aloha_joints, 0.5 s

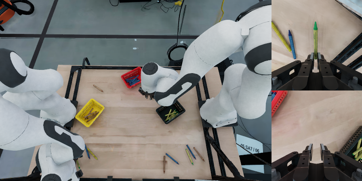R joints 1 7 -15 -153 1 156 53, 88 -71 95, 1 -5 -100, -35 -94 5, 18. L joints -50 8 -14 -160 4 147 -54, -259 359 48, 32 14 -94, -49 87 -4, 7. Camera -312 4 1016, 44 1 -90, 1 -100 -1
[-0.864, 0.142, -0.250, -2.791, 0.061, 2.569, -0.947, 0.09, 0.014, 0.114, -0.257, -2.671, 0.020, 2.729, 0.923, 0.21]

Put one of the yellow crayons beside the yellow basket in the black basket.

[-0.729, 0.053, -0.106, -2.806, 0.114, 2.528, -0.917, 0.00, 0.102, -0.035, -0.177, -2.871, -0.066, 2.805, 1.021, 0.21]
